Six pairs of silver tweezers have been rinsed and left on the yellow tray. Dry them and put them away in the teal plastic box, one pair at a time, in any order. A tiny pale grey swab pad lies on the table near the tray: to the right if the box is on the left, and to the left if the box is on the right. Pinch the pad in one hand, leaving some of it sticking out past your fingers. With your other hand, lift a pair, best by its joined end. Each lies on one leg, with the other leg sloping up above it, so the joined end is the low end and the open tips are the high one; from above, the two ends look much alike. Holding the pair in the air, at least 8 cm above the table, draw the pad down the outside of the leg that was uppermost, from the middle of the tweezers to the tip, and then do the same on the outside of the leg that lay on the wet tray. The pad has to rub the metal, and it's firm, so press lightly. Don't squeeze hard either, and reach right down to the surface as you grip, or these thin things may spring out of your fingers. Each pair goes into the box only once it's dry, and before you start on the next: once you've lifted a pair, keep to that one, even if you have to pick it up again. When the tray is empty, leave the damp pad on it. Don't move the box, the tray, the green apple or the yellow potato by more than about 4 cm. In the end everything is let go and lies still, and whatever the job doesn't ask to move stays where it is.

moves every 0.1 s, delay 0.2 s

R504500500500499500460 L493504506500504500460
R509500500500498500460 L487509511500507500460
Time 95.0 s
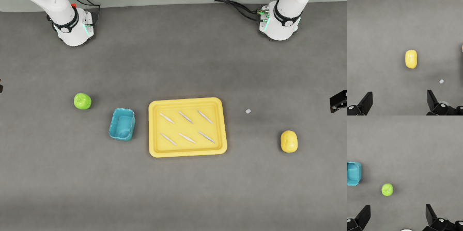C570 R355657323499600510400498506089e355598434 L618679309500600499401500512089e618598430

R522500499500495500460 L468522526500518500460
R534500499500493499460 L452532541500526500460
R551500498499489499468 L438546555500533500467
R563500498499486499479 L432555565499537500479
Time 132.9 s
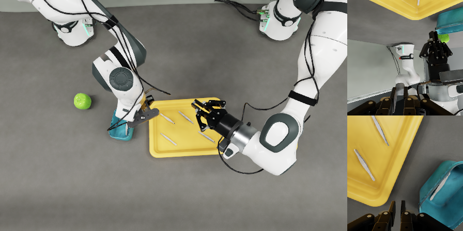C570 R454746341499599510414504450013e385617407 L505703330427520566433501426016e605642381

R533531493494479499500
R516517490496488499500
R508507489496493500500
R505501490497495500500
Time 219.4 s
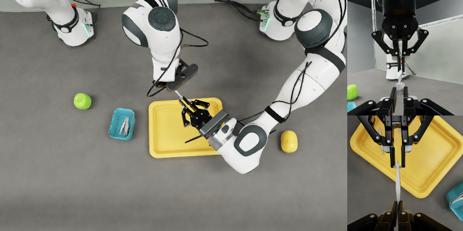C570 R482714354500600500424500435006e395611427 L494719341433494574574500567016e610673373

L498495498
L498495498
L498495498
L498495498
L499495498
L499495498
L499495499
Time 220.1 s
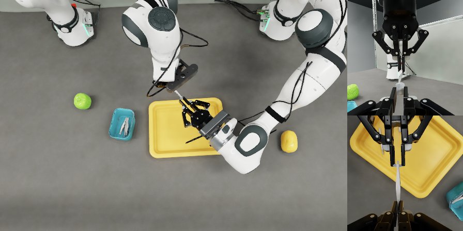C570 R482714354499600500424500435006e395611427 L494719341432494573574500568016e610673373

L499495499
R500501502 L499495499
R500501502 L499496499
R500502502 L499496499
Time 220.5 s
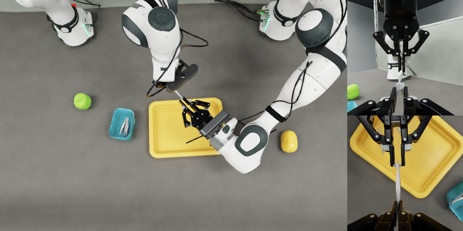C570 R482714353500600500424500435006e395611427 L494719341432494573573499568016e611672373

R500502502 L499496499
R500502502 L499497500
R500502502 L499497500
R500502502 L501498498
R500502502 L503498495
R500502502 L507500492500499501490
R500502503 L511501488500498500490
R491503500501504500495 L516503483500497500490
R480503497502507500495 L521505479500496500490
R455504489505516501495 L521505481506498494490
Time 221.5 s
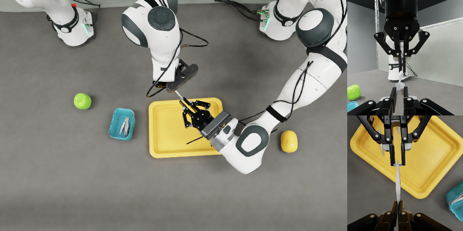C570 R483714353500600500424500435006e395611427 L495718339431493572572499569016e611672373

R434503482508525501495 L519505485513501488490
R418501476509531500495 L520505488528505475490
R410499474509534500495 L521505487541508464490
R409514476509536501495 L523505485551509456490
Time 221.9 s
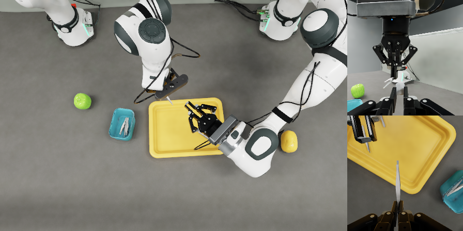C570 R471717348497600505416500446006e393610426 L500714333428489569570488571016e614672373

R411531479509536502495 L524506483555509452490
R423548483508532502495 L524506483558508450490
R435560485506528503495 L524506484559507449490
R460568487503520502495 L526504486559505448490
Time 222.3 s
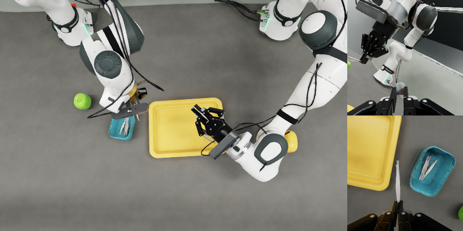C570 R444723339497599515403501476006e387609422 L506710328427481566557430543016e615672373

R480573490501514501495 L528503489559504447490
R496564493499508501495 L529503491558502445490
R503553494499505500495 L529503492557501444490
R506535495498503499495e506515484 L528503494555500442490
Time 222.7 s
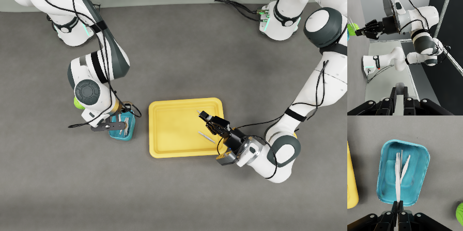C570 R429743337498598521400499495006e388613416 L512706320421479557514402483016e619667373

R507522494498502498495e501509488 L526504495552500442490
R506509493498502497495 L519508499537500456490
R504505493498503498495 L518507498535500456490
R504506493498502498495 L517509496536500455490
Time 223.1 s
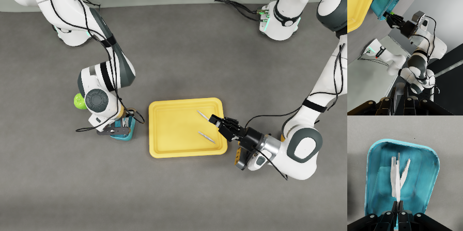C570 R429755338497598521400498496006e392618411 L520702315413493549466435432016e623651377

R504506494499502498495 L513513497529501463490
R504507494499502498495 L511515498522502468490
R504507494499502498495 L510516499517504472490
R505505493498502498495 L509519500510505479490
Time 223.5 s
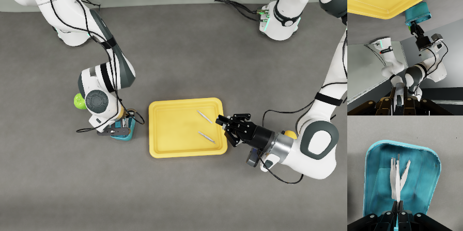C570 R429757337497598521400498497006e392619410 L525699313413507548452480415016e622642380

R506503493498502498495 L508521501504506486490
R506501493498502498495 L507522503500506491490
R505500493499502498495 L507523504498506493490
R505500493499502498495 L506523504497506493490
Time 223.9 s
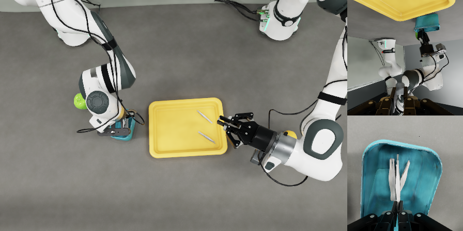C570 R428758337497598521400498497006e393619410 L526697312414513549450499413016e620641381

R505500493499502498495 L506523503497506493490
R505500494499502498495 L505519502497505495490
R504500495 L503513499498503497490
R503500497 L502508498
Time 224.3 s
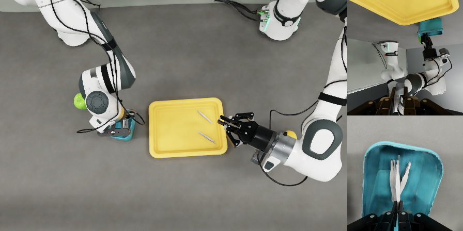C570 R429758337498598521400499497006e392619410 L527700313416517551448501415016e619641381

R502501499 L502503498
L501500499
L501498500
L500497500
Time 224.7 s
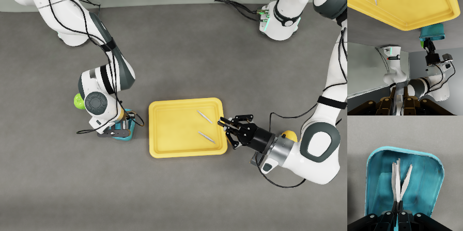C570 R430758336499598520400500498006e392620409 L527704313417519553446501416016e619644379

L500498501
hold
hold
hold
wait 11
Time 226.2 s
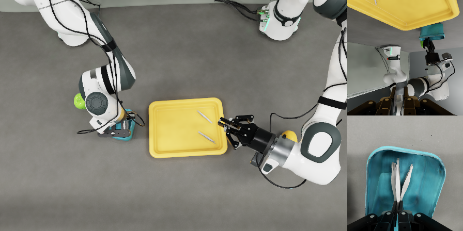C570 R430758336499598520400500498006e392620409 L527703313417519553446501416016e619644379

hold
hold
hold
hold
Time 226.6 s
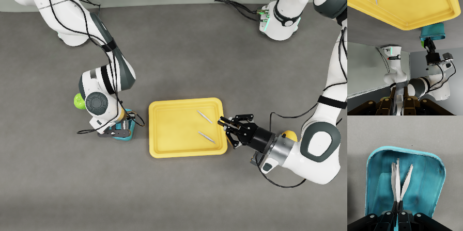C570 R430758336499598520400500498006e392620409 L527703313417519553446501416016e619643380

hold
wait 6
R499499500500500500514
R499499500500500500508
R499499500500500500508
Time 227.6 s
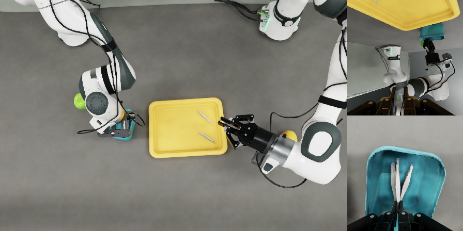C570 R430758336499598520400499498006e392620409 L528703313417519553446501416016e619643380

hold
hold
hold
hold
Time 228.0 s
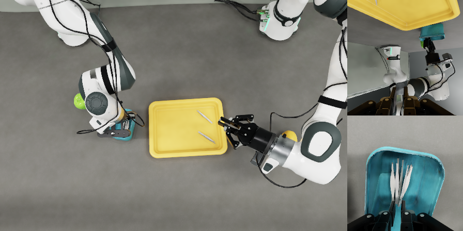C570 R430758336499598520400499499014e392620409 L527703313417519553446501416016e619643380

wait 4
R500490501
R500481501
R500466501
R499454502
R499451503501499501500
R498454503500497501500
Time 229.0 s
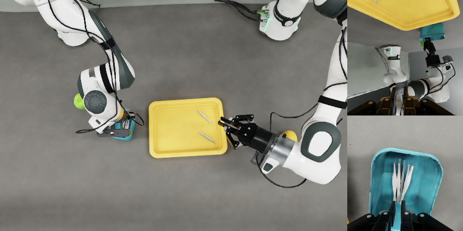C570 R431754335500598520400500499014e391618410 L527703313417519553446501416016e619643380

R502469503500490502500
R506484503500484503500
R514495502500474503500
R522501500501466503500
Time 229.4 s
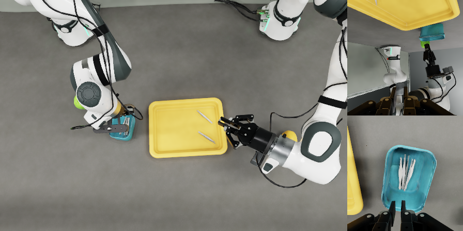C570 R432742335501598520400502495014e388614414 L527703313417519553446501416016e619643380

R532503498501456502500
R539505494501449502500
R546508492501441502500
R550509490501436503500
